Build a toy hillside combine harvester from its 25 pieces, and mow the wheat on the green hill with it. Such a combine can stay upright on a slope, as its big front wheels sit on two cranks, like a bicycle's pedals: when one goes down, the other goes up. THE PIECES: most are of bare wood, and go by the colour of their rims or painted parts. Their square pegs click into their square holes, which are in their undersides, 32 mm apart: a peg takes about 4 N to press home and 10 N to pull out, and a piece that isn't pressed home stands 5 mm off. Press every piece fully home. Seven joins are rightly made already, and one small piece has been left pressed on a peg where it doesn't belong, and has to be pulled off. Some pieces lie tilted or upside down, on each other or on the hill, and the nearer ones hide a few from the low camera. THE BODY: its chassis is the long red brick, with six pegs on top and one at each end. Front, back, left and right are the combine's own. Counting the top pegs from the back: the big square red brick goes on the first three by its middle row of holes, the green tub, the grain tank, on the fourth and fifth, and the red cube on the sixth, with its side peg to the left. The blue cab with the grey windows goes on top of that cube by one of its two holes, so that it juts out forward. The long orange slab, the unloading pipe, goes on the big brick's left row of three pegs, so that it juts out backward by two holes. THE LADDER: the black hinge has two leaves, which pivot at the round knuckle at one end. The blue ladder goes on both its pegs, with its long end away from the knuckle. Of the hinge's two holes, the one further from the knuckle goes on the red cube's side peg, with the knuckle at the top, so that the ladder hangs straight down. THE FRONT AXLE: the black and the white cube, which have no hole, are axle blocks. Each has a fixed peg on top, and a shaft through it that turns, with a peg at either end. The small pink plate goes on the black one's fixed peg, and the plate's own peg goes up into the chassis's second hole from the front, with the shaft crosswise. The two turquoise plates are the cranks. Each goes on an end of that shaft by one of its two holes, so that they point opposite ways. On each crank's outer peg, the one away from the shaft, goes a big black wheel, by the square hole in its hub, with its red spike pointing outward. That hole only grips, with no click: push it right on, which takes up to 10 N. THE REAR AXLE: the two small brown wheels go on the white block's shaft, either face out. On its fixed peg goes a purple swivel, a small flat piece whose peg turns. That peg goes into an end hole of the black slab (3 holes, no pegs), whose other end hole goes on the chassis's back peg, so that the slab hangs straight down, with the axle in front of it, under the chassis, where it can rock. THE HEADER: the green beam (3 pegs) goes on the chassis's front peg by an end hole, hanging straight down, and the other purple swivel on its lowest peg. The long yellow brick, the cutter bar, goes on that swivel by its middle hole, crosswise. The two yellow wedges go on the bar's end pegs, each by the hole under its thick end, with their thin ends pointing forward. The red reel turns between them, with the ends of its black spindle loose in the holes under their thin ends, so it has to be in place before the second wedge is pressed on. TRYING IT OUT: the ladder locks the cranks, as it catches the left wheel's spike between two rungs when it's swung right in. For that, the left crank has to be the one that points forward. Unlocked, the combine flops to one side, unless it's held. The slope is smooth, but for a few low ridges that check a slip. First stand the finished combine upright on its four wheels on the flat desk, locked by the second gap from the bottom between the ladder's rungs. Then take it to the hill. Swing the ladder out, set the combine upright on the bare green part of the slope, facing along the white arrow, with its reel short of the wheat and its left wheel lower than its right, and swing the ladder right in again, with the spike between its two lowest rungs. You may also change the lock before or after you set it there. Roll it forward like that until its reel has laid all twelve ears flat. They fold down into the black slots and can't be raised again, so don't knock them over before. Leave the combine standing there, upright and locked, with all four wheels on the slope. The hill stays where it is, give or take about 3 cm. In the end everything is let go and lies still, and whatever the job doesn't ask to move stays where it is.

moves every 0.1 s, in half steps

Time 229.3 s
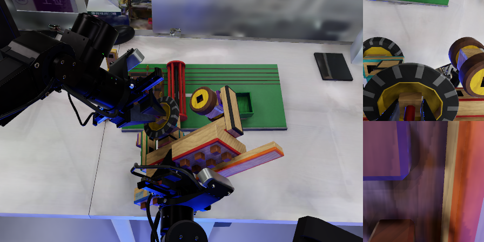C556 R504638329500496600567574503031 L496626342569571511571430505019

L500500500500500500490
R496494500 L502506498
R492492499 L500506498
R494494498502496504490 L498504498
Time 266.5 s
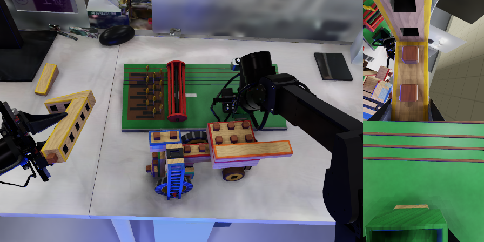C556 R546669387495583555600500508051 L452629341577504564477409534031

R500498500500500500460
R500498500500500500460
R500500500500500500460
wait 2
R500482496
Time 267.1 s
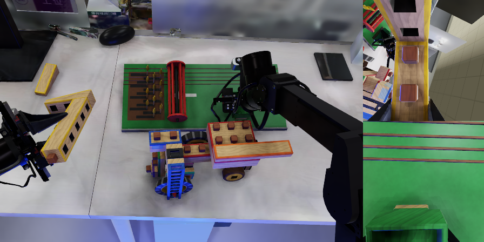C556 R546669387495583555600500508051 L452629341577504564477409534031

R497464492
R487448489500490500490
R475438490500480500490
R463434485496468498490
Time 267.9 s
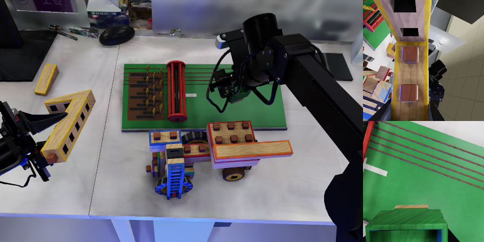C556 R534645381478585547590499544051 L452629341577504564477409534031

R442428420489430491490
R446438408489426489490
R449448401491424489490
R455470397491424487490
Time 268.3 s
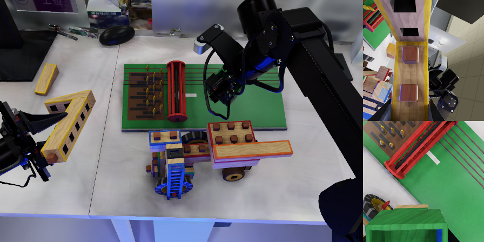C556 R524633366466589530561497580051 L452629341577504564477409534031

R457478397493422488490
R459488401495424488490
R461492406495428488490
R466498416497436490490
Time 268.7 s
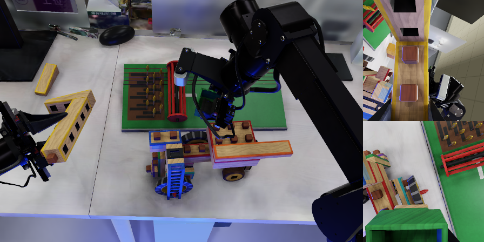C556 R516630350463592511519496598051 L452629341577504564477409534031

R471506424497442492490
R478520439498454494490
R481526453498464498490
R486530473498480500490
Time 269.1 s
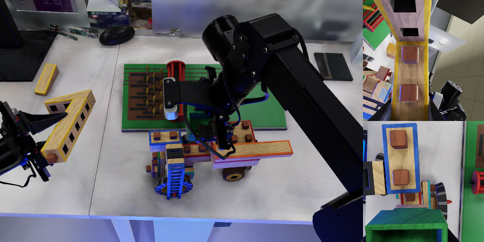C556 R513635340466594500492497600051 L452629341577504564477409534031

R489530487500492502490
R492516495
R494502496
R498496494
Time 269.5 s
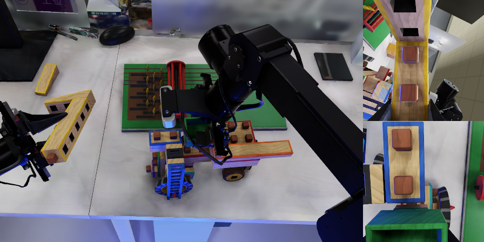C556 R512638339466594500490496599051 L452629341577504564477409534031

R497498492
R497498492
R497498492
R500498494
R500498494
R500500496
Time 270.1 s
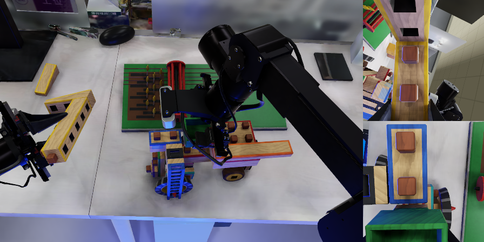C556 R511637339465594500490497599051 L452629341577504564477409534031

hold
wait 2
R498502498
R494504498498498498490
R492506501
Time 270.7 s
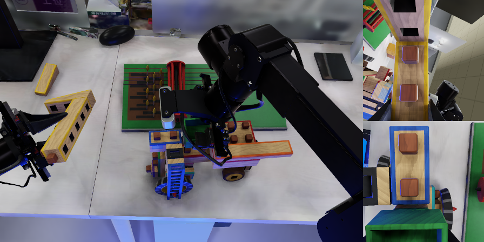C556 R511637338465594499489497599051 L452629341577504564477409534031

R492508499
R494512502
R494514502
R496516504
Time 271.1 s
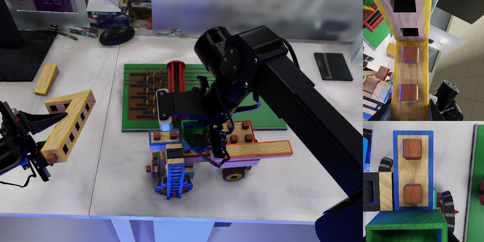C556 R510638338466594498488498599051 L452629341577504564477409534031

R496516506
R496514506
R498512506
R498512504
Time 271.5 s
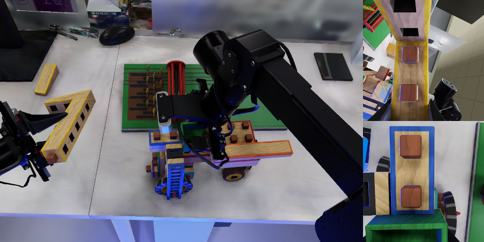C556 R510640338466594497488499599051 L452629341577504564477409534031

R498514504
R498514506
R498512506
R498510506
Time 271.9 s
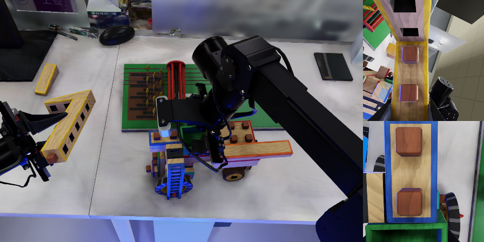C556 R510643338466594497488499599051 L452629341577504564477409534031

R498508506
R498504506
R498500506
R498500506
R498498506
R500498506
R500500504
